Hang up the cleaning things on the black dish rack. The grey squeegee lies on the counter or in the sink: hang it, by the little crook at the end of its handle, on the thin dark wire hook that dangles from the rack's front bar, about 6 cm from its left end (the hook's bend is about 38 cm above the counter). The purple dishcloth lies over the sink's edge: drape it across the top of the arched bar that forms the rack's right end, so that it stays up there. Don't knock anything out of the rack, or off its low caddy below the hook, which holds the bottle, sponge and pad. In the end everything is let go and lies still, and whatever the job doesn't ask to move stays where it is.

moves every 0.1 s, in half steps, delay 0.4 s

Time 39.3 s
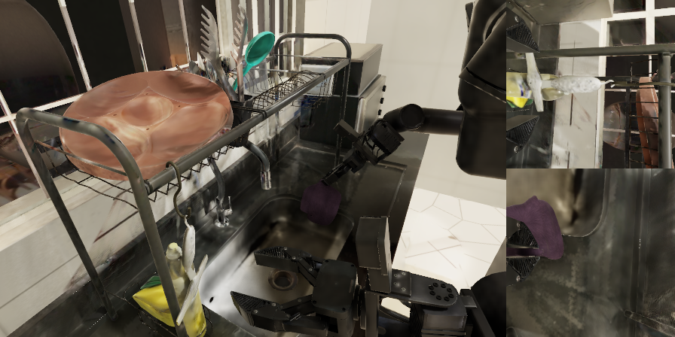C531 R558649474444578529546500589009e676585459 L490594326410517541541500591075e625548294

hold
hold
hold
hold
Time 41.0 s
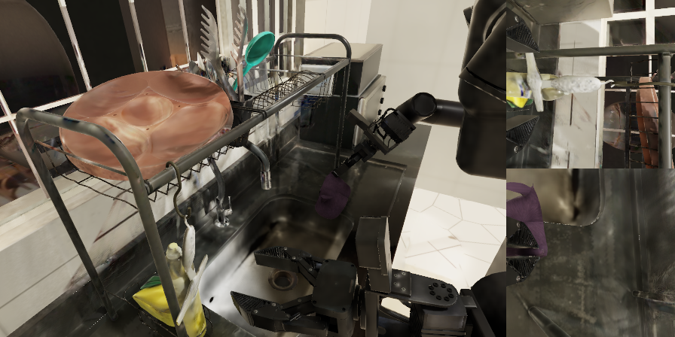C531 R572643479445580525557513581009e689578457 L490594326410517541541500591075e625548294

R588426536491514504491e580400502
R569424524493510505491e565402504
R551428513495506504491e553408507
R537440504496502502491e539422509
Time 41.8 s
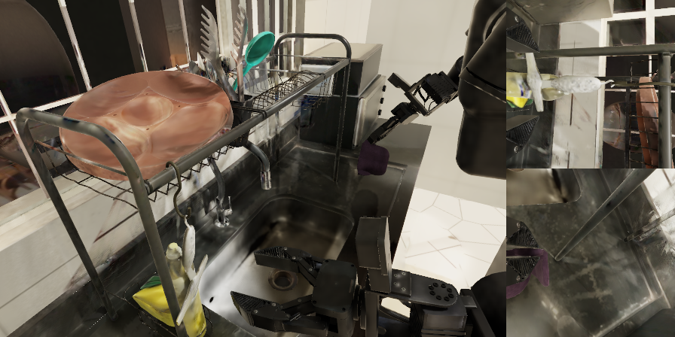C531 R602617491443579522569532565009e718547457 L490594326410517541541500591075e625548294

hold
hold
hold
hold
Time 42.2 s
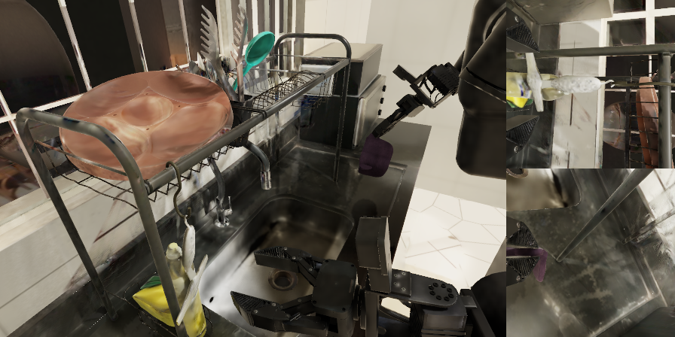C531 R604614491443579522569533564009e720541458 L490594326410517541541500591075e625548294

hold
hold
R500502500e500500504
R496508500497494499491e496502517
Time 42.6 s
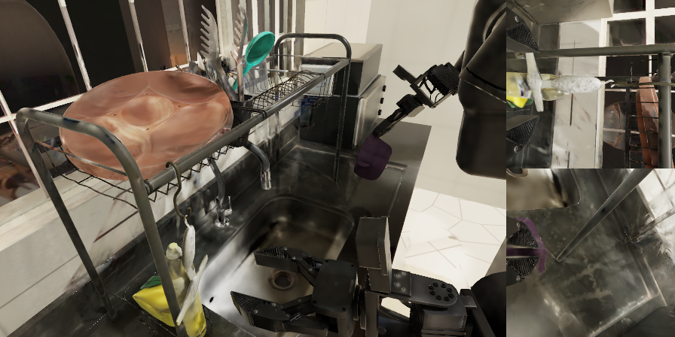C531 R604613491443579522569533564009e720541458 L490594326410517541541500591075e625548294

R493516499497490497491e493504534
R488522507497486497491e487506549
R484526509496484495491e480506565
R484530518495480493491e473506579
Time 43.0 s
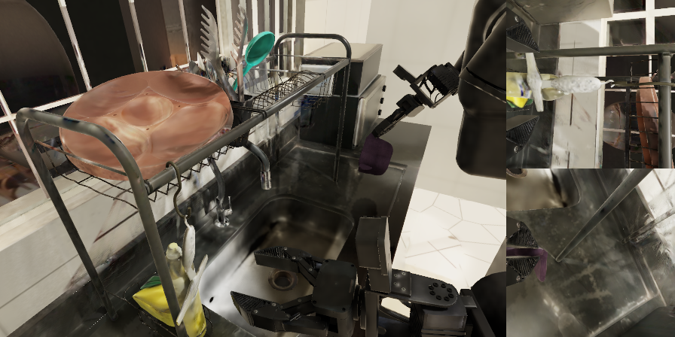C531 R603614490442579520568533565009e720541461 L490594326410517541541500591075e625548294

R482530523496478491491e465500590
R479524537498478490491e456494600
R473516549498476490491e446484606
R471508565499476487491e436474609
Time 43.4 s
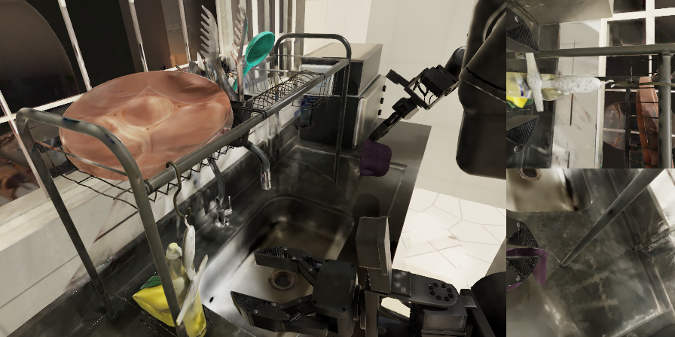C531 R600619491443582510561534571009e716541472 L490594326410517541541500591075e625548294

R466492582503478486491e427460608
R461474596505482487491e418446603
R452452606508484488491e414430594
R447430613510486489491e410414583
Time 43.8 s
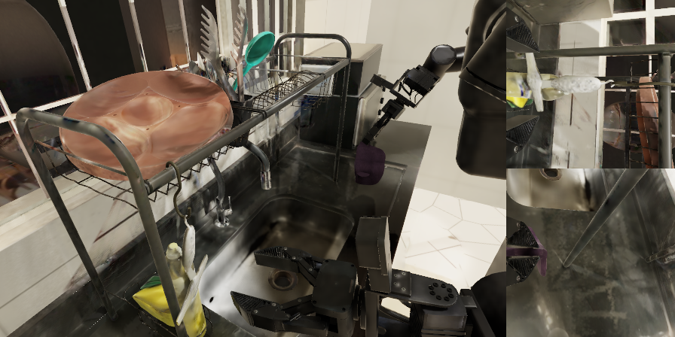C531 R596623498449586498551532580009e706538492 L490594326410517541541500591075e625548294

R437402621514490492491e408400569
R432376619515494494491e407388552
R425356609515496495491e408380534
R422330602517498499491e412370514
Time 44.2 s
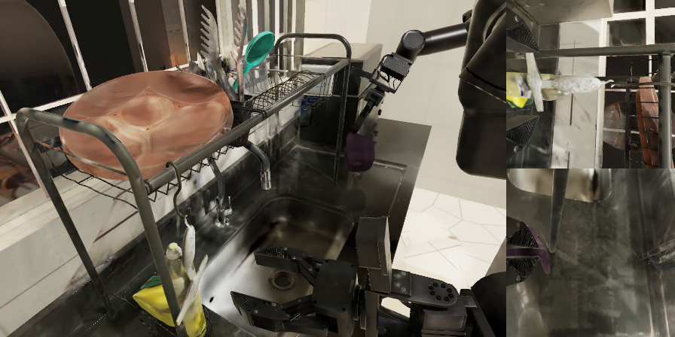C531 R588615516458591494544526586009e689525510 L490594326410517541541500591075e625548294

R416306589519500505491e420366496
R418294566520502506491e429370477
R421286545519502509491e435374461
R424282522518500512491e445380448
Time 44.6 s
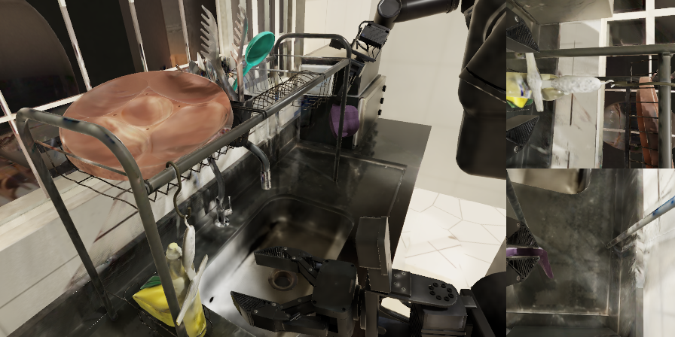C531 R574588536462592500541517589009e672502518 L490594326410517541541500591075e625548294

R430282504519500514491e453388438
R439292485520500515491e461400430
R445304469518498516491e471412428
R456324458515498515491e477426427
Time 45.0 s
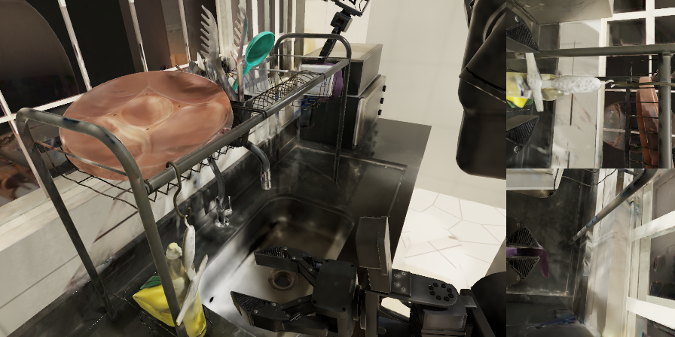C531 R559548544457590510541510591009e658478512 L490594326410517541541500591075e625548294

R463344455515498513491e481438432
R473368453512498512491e486452438
R479394457509498511491e493464449
R486424467508498509491e497474462
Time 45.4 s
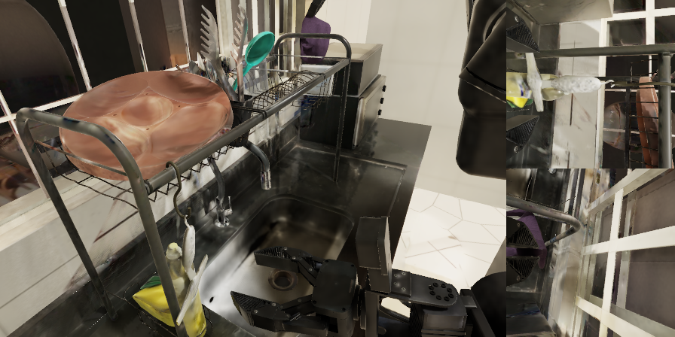C531 R547511538448584518539504592009e651460499 L490594326410517541541500591075e625548294

R494454481504500505491e499486477
R498478494e500494491
R500492500
hold
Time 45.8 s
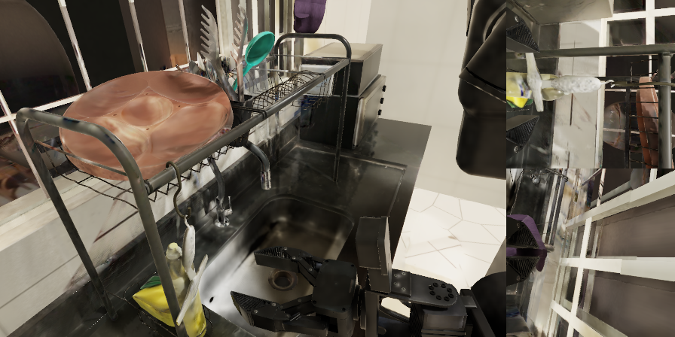C531 R543490529443579523537500593009e648452489 L490594326410517541541500591075e625548294

hold
hold
hold
hold
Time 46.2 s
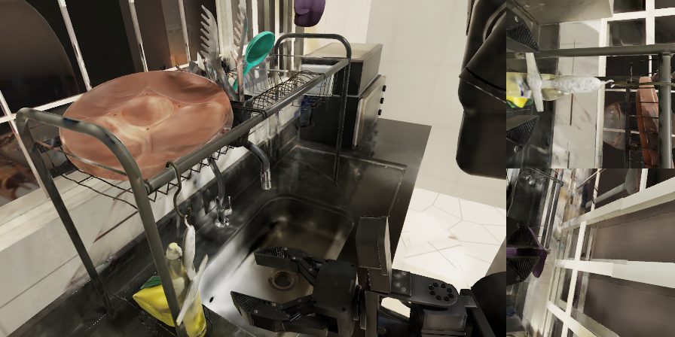C531 R543488528442578523537500593009e647451487 L490594326410517541541500591075e625548294

hold
hold
hold
hold
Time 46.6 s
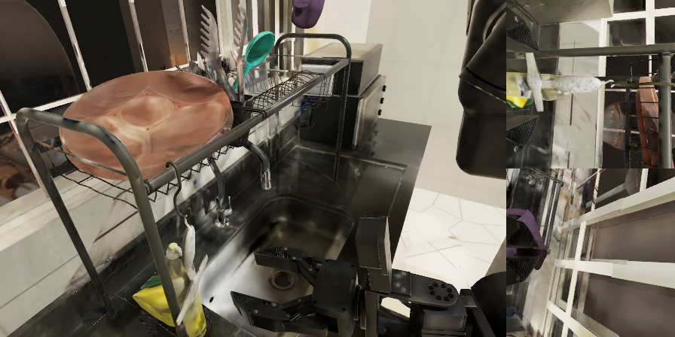C531 R543488528442578523537500593009e647451487 L490594326410517541541500591075e625548294

hold
hold
hold
hold
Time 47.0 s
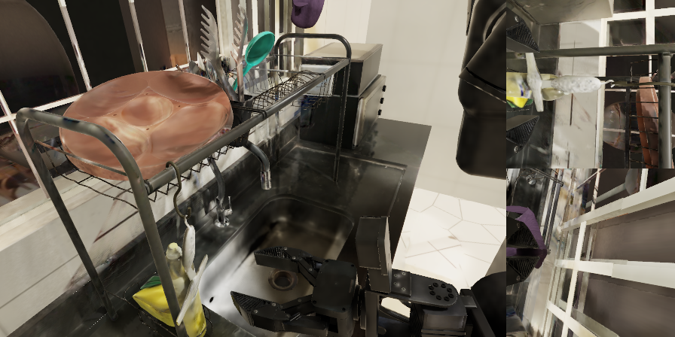C531 R543487528442578523537500593009e648451487 L490594326410517541541500591075e625548294

hold
hold
hold
hold
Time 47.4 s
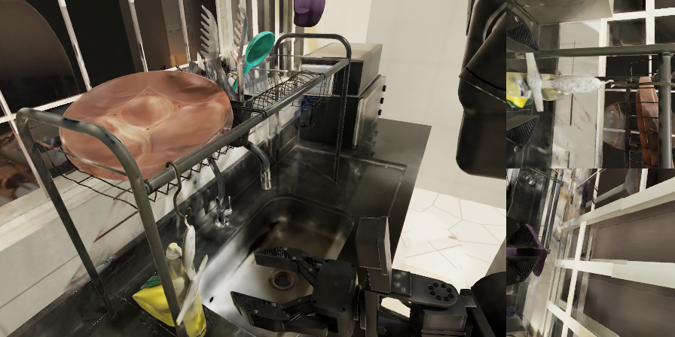C531 R543487528442578523537500593009e648451487 L490594326410517541541500591075e625548294

hold
hold
hold
hold
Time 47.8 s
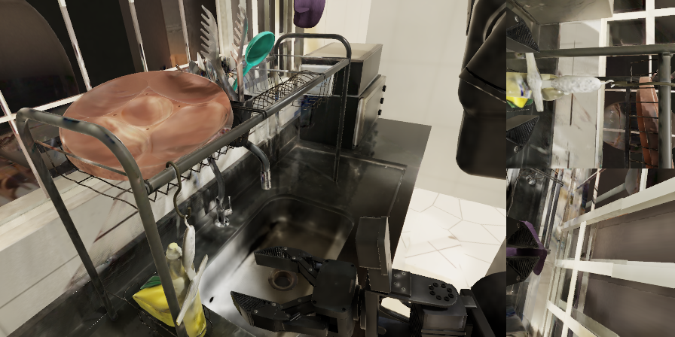C531 R543487528442578523537500593009e648451487 L490594326410517541541500591075e625548294

hold
hold
hold
hold
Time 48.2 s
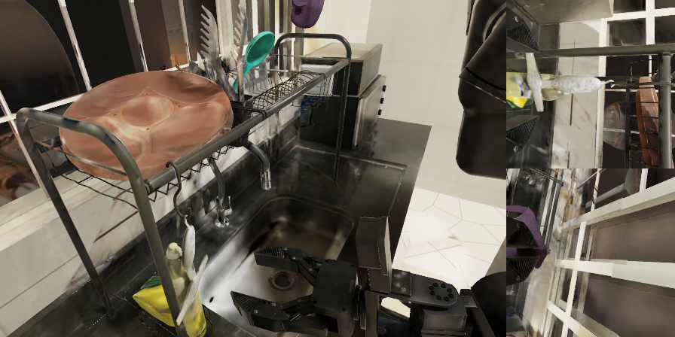C531 R543487528442578523537500593009e648451487 L490594326410517541541500591075e625548294

hold
hold
hold
hold
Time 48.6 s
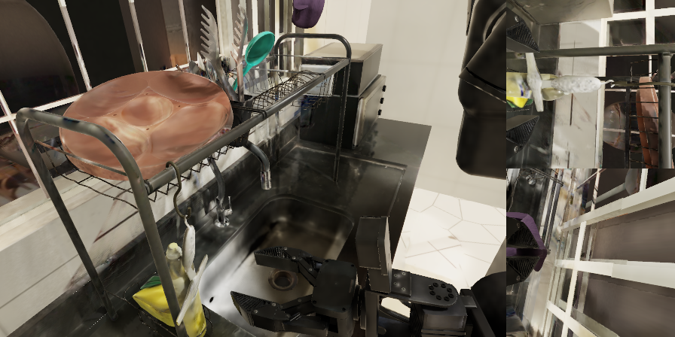C531 R543487528442578523537500593009e648451487 L490594326410517541541500591075e625548294

hold
hold
hold
hold
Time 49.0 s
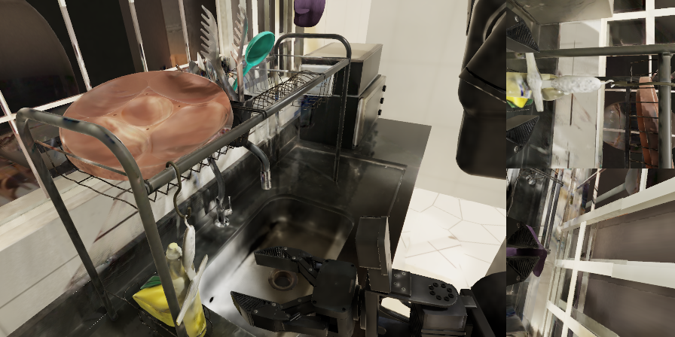C531 R543487528442578523537500593009e647451487 L490594326410517541541500591075e625548294

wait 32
R489502496
R480504489
R472506486
R475506487
R476508489
R474508490
R474508490502500499491
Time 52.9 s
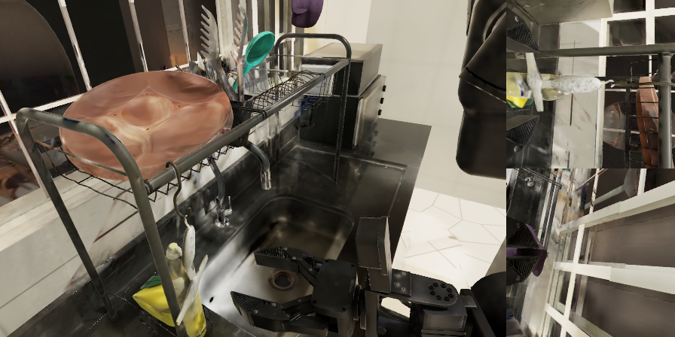C531 R539487526441578523537501593009e646451486 L490594326410517541541500591076e625548294

R474508490
R473508488
R473506488
R473506488
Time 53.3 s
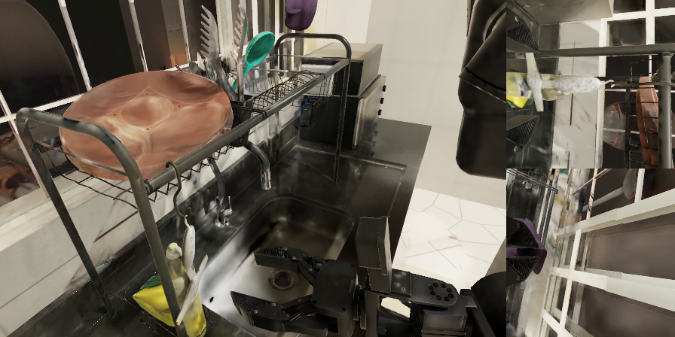C531 R534488523442578523537500593009e642450485 L490594326410517541541500591076e625548294

R483504492
R487514495
R485520496
R483530492
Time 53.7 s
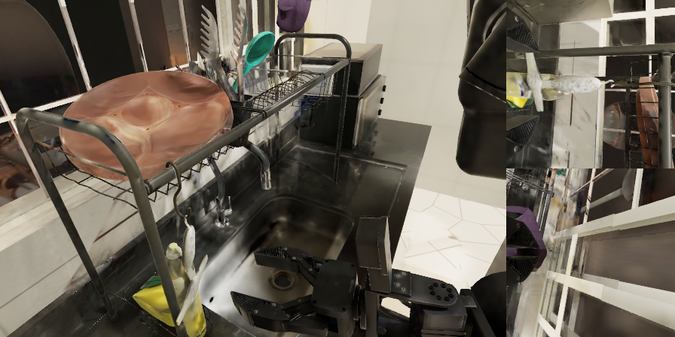C531 R529489520442578523537500593009e638450483 L490594326410517541541500591076e625548294

R482530495
R482530495
R484528494
R492532497e506508515
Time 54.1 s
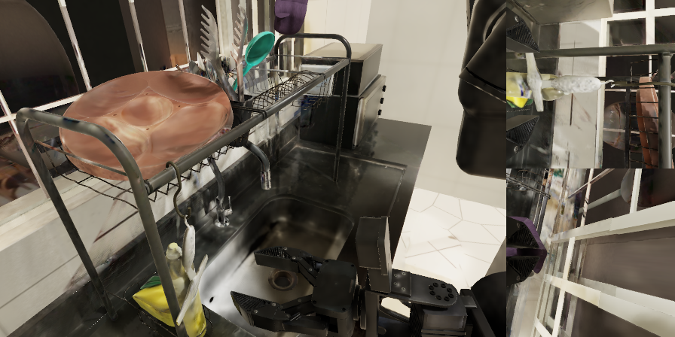C531 R526492519441577523537500593009e637450483 L490594326410517541541500591076e625548294

R496534502e511508519
R499536503
R499536503
R501536502
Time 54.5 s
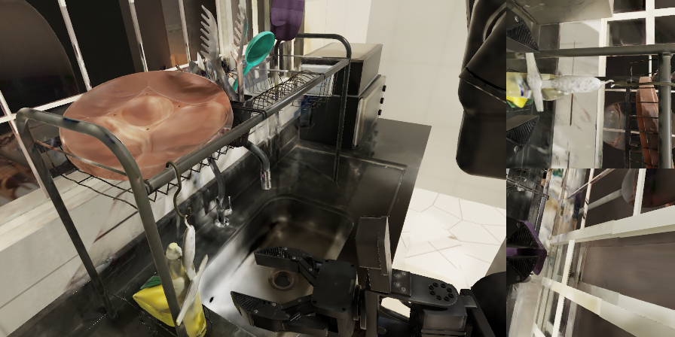C531 R523497518442577524537499593009e636451484 L490594326410517541541500591076e625548294

R502536504
R502524504
R505524507
R509526507
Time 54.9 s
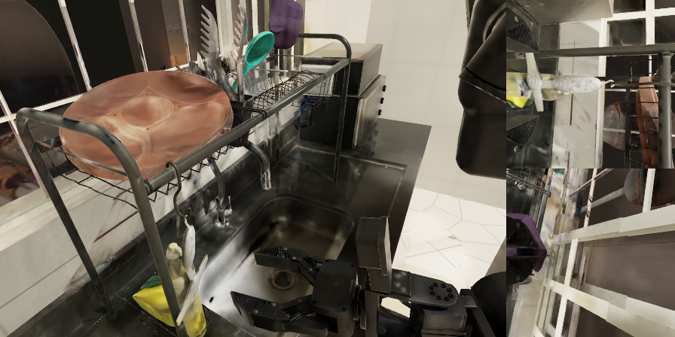C531 R523503518441577523537500593009e638452487 L490594326410517541541500591076e625548294

R515532509
R514528507
R512528508
R511526506
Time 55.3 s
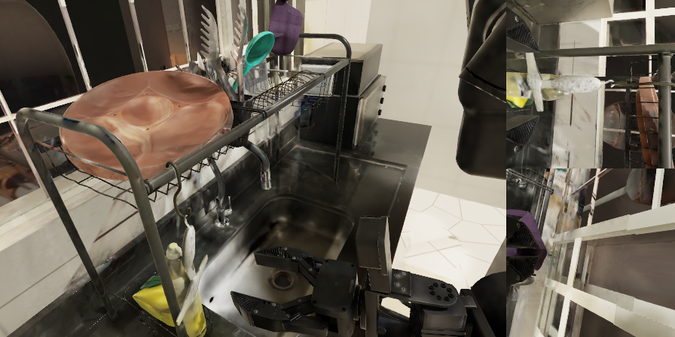C531 R524508519442578523537500593009e639453489 L490594326410517541541500591076e625548294

R518518507e525510517
R526512509e530510518
R527508508
R527510508
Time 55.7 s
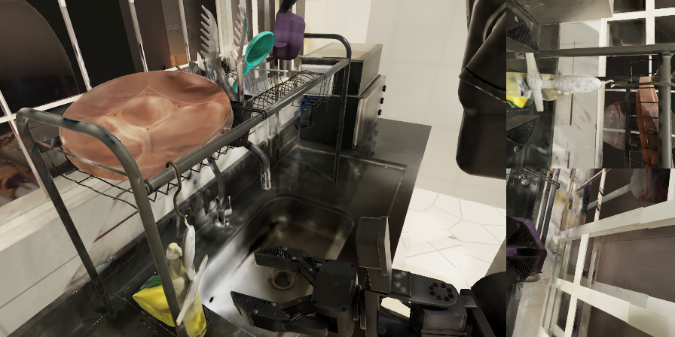C531 R526512520442578523537500593009e642454491 L490594326410517541541500591076e625548294

R528510510
R528510510
R518506507
R520508506
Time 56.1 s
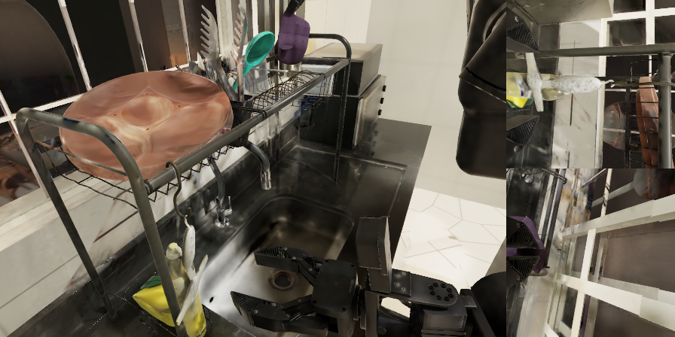C531 R531515522442578523537500593009e647456494 L490594326410517541541500591076e625548294

R525510507
R528512510
R528512510
R528512510
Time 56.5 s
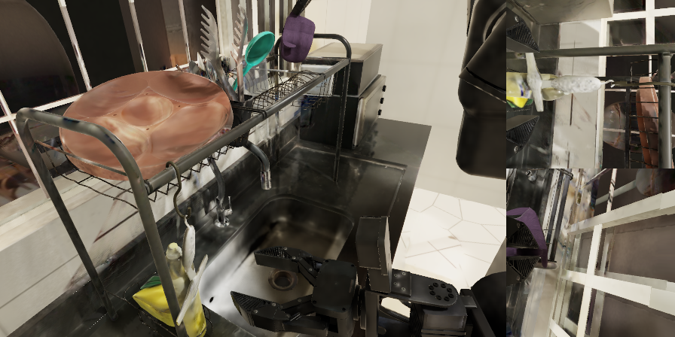C531 R535516523442578523537500593009e652457496 L490594326410517541541500591076e625548294

R520508506
R520510506
R523512507
R525514507
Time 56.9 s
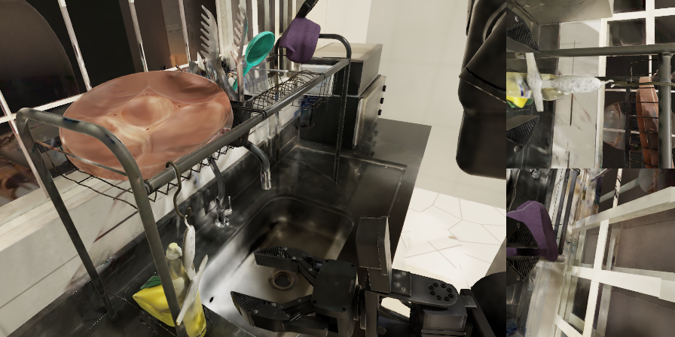C531 R541518525441578523537500593009e657459498 L490594326410517541541500591076e625548294

R524514505
R521512504
R517510504
R514512503
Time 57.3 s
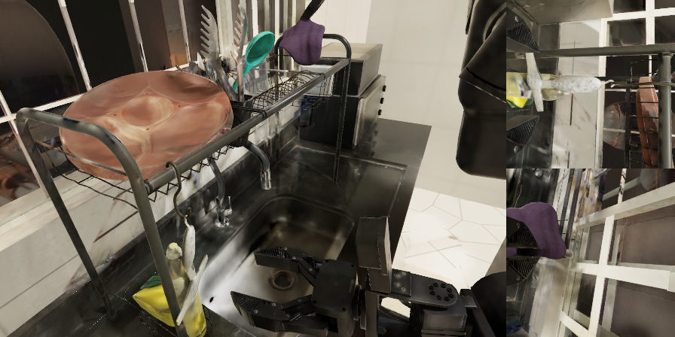C531 R544520526441578523537500593009e661461499 L490594326410517541541500591076e625548294

R514514503
R512514502
R510512502
R510512502
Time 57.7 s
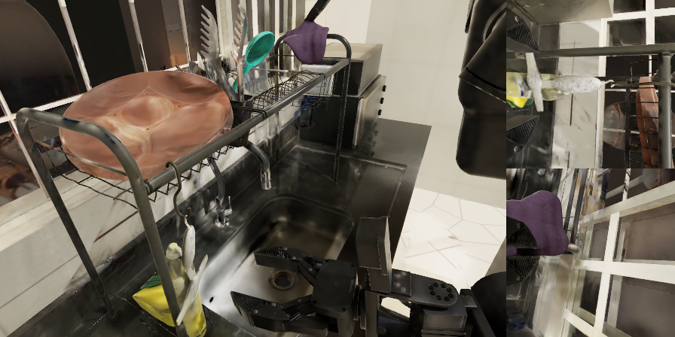C531 R548521527441578523537500593009e665463501 L490594326410517541541500591076e625548294

R508512503
R507510501
R506508499
R504508500
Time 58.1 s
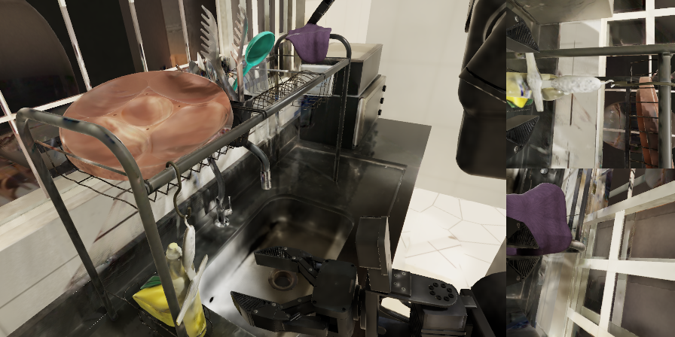C531 R550524527442578523537500593009e667465501 L490594326410517541541500591076e625548294

R503510501
R504510500
R504510500
R504510500
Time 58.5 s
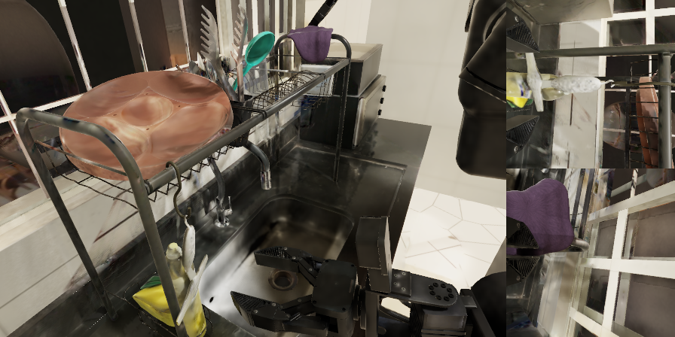C531 R551525527442578523537500593009e668466502 L490594326410517541541500591076e625548294

R504510500
R504510500
R503510501
R503512501
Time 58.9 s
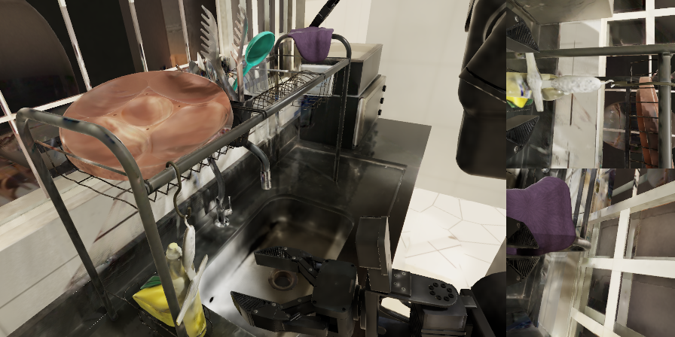C531 R551526527442578523537500593009e669467503 L490594326410517541541500591076e625548294

R503508501
R503506501
hold
hold
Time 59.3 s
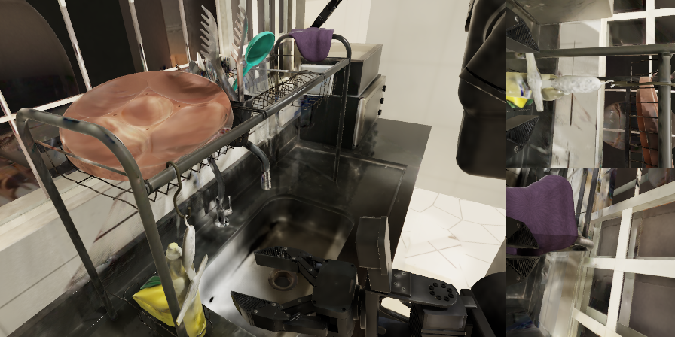C531 R552528527442578523537500593009e669468503 L490594326410517541541500591076e625548294

hold
hold
hold
hold
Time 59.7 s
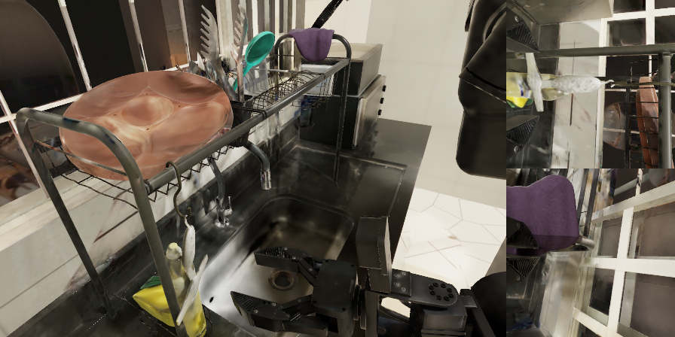C531 R552529527442578523537500593009e669468504 L490594327410517541541500591076e625548294

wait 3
R502502504
R506504508
R504502505
hold
R499500498501498502514
R499500498501498502513
R501500497498500501511
R500498500500500500505
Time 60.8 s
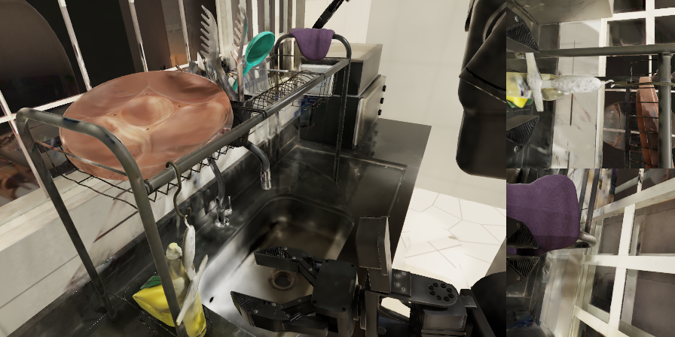C531 R553529528442578524537500593009e670469504 L490594327410517541541500591076e625548294

hold
hold
hold
hold
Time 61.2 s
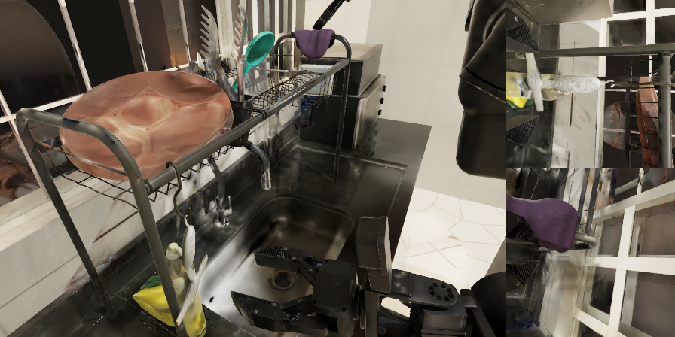C531 R553529528441577523537500593020e670469504 L490594327410517541541500591076e625548294

R500488500500500500507
R500476500500500500507
R501468502500500500506
R503470501500500500511
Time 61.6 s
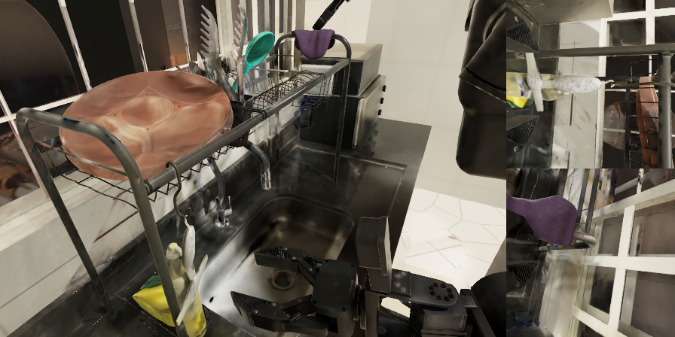C531 R553529528441577524537499593021e670469504 L490594327410517541541500591076e625548294

R504470500501500502510
R504468500501500502507
R504474500
R508476499500500500513
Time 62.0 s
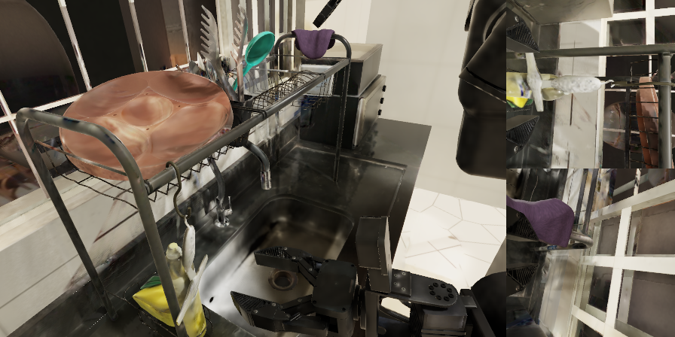C531 R553524528442578523537500593029e670467502 L490594327410517541541500591076e625548294

R513478494500500500512
R515474495500500500509
R518474496
R514478498
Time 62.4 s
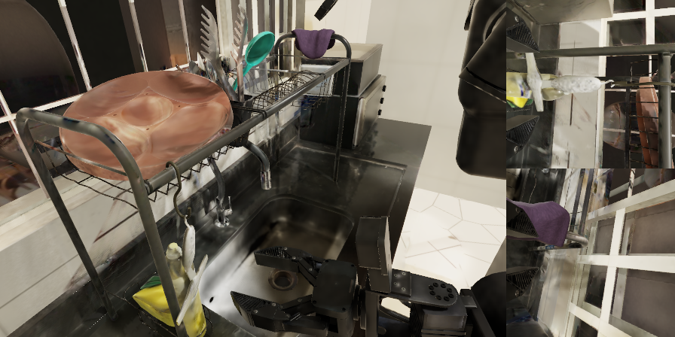C531 R555520528441578523536500593039e671466501 L490594326410517541541500591076e625548294

R514480496501502502507
R517480495501502502507
R517482495500500500506
R510490498
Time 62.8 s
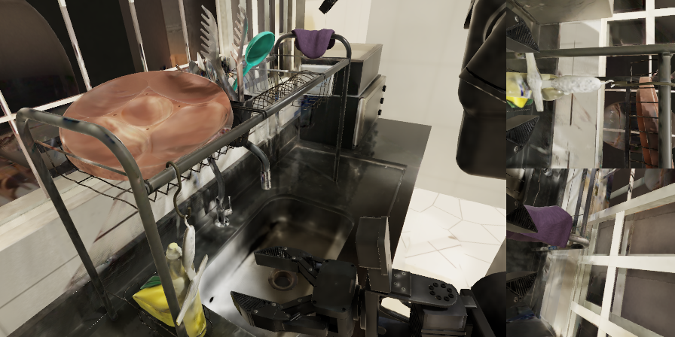C531 R558515527441578523536500593047e673465499 L490594326410517541541500591076e625548294

R503496501
hold
hold
hold
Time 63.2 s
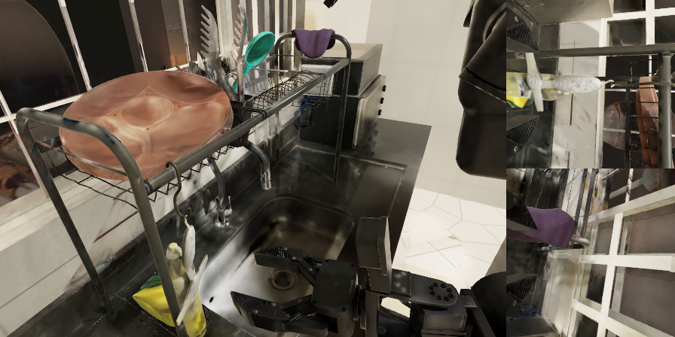C531 R560512526441577523537500593054e675465498 L490594326410517541541500591076e625548294

hold
hold
hold
hold
